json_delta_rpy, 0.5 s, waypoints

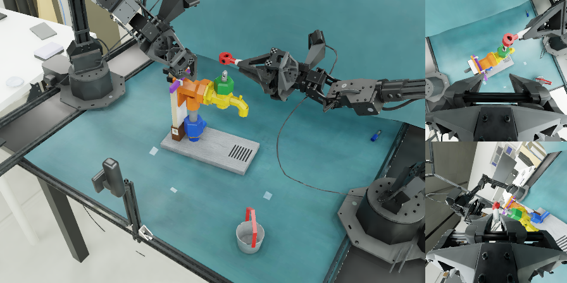R 8 -77 298, -7 100 4, 46 7 -88, 15. L -77 38 298, 52 -21 -83, -35 -94 1, 68. Camera -682 -439 796, 61 40 -69, 55 -84 0

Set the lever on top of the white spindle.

{"right": {"position": {"x": 0.5, "y": 0.8, "z": -5.9}, "rotation": {"roll": -0.6, "pitch": -0.1, "yaw": -0.1}, "grip": 0.00}, "left": {"position": {"x": 0.1, "y": 0.1, "z": -0.7}, "rotation": {"roll": 0.1, "pitch": 0.2, "yaw": 0.1}, "grip": 0.99}}
